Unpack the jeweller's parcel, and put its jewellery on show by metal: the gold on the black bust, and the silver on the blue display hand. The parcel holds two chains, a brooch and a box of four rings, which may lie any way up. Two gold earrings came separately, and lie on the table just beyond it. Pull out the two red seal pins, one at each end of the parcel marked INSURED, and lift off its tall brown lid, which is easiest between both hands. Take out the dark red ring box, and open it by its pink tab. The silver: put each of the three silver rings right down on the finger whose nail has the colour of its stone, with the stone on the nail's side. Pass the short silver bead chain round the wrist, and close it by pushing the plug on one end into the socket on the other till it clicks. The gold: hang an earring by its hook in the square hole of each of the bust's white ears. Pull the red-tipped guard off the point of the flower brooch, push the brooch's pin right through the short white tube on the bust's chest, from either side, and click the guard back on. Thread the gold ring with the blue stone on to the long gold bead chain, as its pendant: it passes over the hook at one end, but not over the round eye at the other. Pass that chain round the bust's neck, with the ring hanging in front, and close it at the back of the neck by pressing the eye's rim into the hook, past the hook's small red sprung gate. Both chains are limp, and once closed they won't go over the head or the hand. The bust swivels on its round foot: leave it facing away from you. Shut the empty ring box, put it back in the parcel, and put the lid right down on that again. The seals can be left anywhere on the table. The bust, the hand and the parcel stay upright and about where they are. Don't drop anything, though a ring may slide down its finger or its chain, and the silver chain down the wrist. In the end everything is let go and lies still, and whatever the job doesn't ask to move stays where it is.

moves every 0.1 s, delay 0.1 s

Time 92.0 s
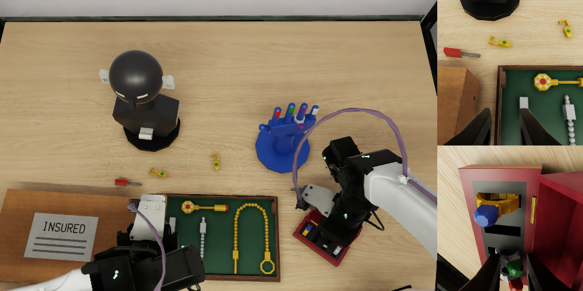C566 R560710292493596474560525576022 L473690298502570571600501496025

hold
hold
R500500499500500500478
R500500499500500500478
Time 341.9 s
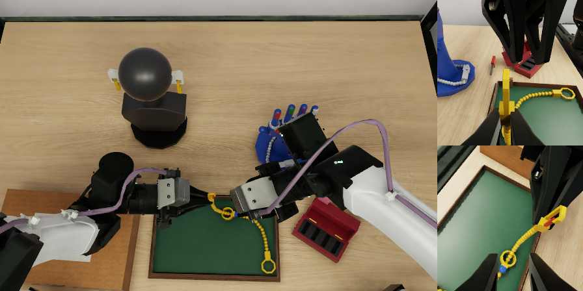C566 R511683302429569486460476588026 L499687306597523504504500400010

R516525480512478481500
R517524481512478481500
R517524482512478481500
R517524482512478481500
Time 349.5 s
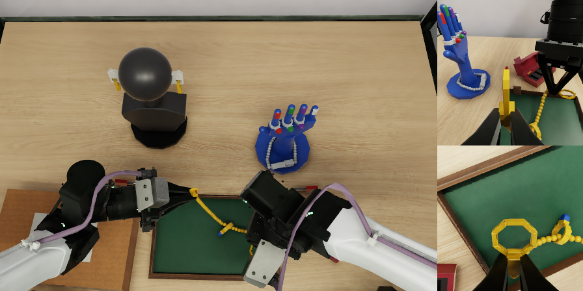C566 R523698290476597504410476537010 L491675305597519517516504401010

R486476510494522521490 L485496511496488501491
R485476511494522522490 L484495512497488501490
R484476512494522523490 L484495511497488501490
R485477512494522523490 L484494511498488501490
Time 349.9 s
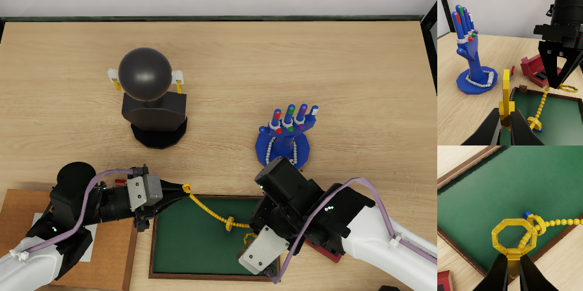C566 R520692293460592505424464555010 L488673306596519523523503403010

R485478511494521523490 L484496511497488501490
R485478511494521523490 L484496510497488501490
R484477512494521523490 L484496511497488500490
R484476514494522524490 L484496511497488500490
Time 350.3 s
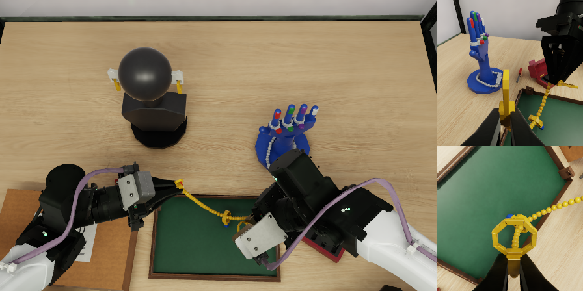C566 R517687297446584510444455570010 L485671307594518529529503404010

R484475515495522524490 L484496511497488500490
R484474516495522524490 L484496511497488501490
R484472517496522525490 L483495511497488501490
R484470518496522525490 L481494511497487500490
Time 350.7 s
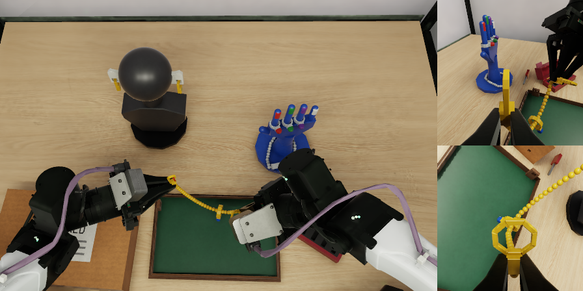C566 R513682300435574518467452581010 L482668308592518535535503406010

R485470519496523525490 L480492512497487500490
R485468519497523526490 L477489513498485500490
R485467520497523526490 L476487514498485500490
R485465521498524525490 L474485515498484500490
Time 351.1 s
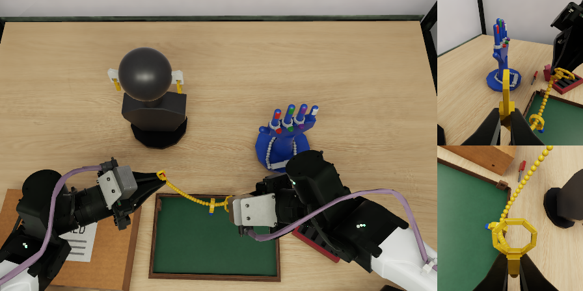C566 R510676305427562530497454589010 L477665310589517543543503410010

R483462521499523525490 L473482516498484499490
R483460522499524526490 L473478517498484499490
R485459523499524526490 L472473518499484499491
R486457524499525526490 L471470518500485499490
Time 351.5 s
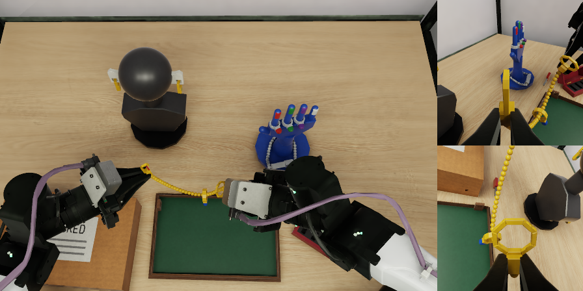C566 R505669309424550541521459589010 L471661312583517553553502415010

R485456524499525526490 L470470518499485499490
R484453526499525527490 L468470518499486499491
R482447527499526527490 L468468516499488499490
R482439530500527529490 L468466515499489499490
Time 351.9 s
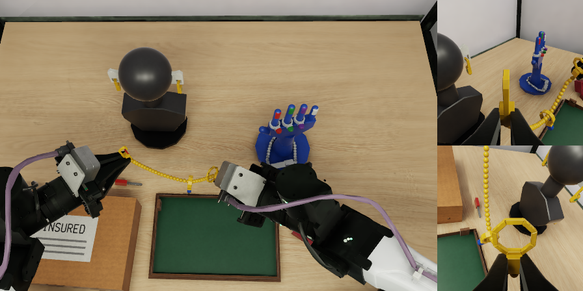C566 R501664313427543554544469584010 L462654318576516563564502423010

R482433529501527530490 L469464513500490498490
R484434529501527530490 L470464512500491499490
R486437528500527530490 L470465511500491499490
R487438527500527529490 L470465511500492499490
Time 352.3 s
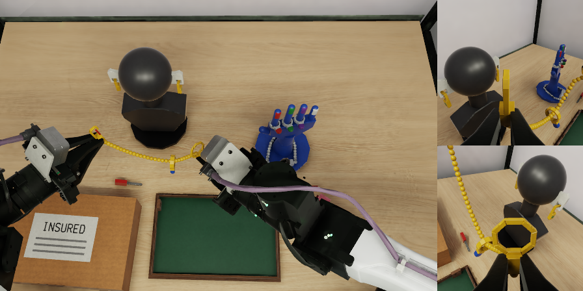C566 R493652319433532567565481574010 L453644322569514571571502430010

R488439526500527530490 L469467512500492499490
R495450520501521524490 L478477508499494499490
R502461514502516519490 L488485504499497500490
R507472508503511514490 L497491499
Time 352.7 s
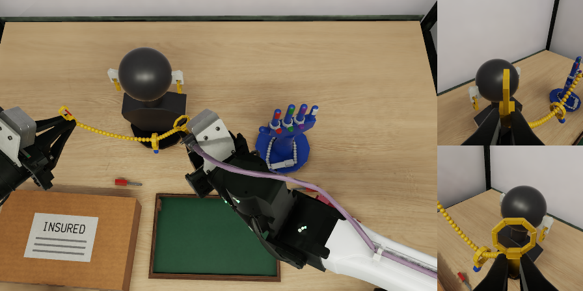C566 R489643325442524578579493561010 L446638325565514575576500435010

R506475505504508512490 L498493499
R504476504504505511490 L497490500
R503476503505504510490 L497489500502498501490
R502478502504503509490 L497490500503498501490
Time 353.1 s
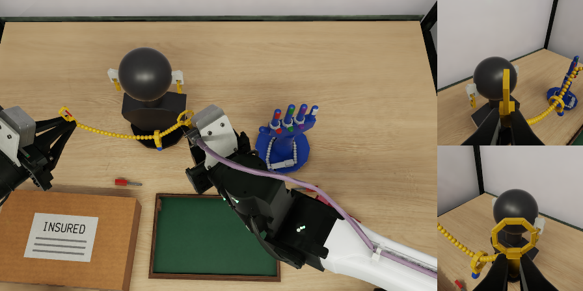C566 R490642326444522580581496558010 L446638324565515574575499434010

R501481501504502507490 L497494501
R501486500503501505490 L497500501
R501489499502500503490 L497501502
R501493499 L498500501
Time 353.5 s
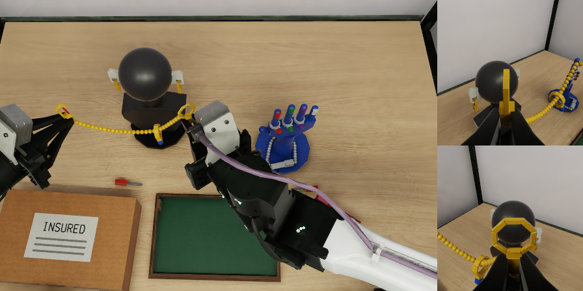C566 R490638326445517582583499555010 L446636325565514575575500434010

R501496499 L498500501
R501498499
hold
hold
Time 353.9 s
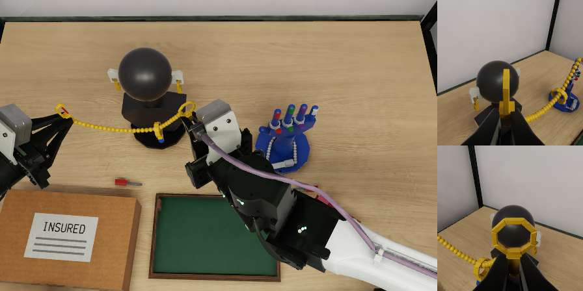C566 R490637326445515582583500555010 L445636325565514575576500435010

R499502500
R499502500
R499502500
R499502500
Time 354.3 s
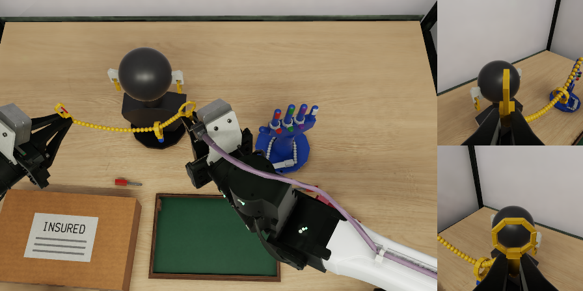C566 R490636326445515582583500556010 L445636325564514575576500435010

R499503500
R499503500
R500503500
R500503500
R500502500
R500503500
R500502500
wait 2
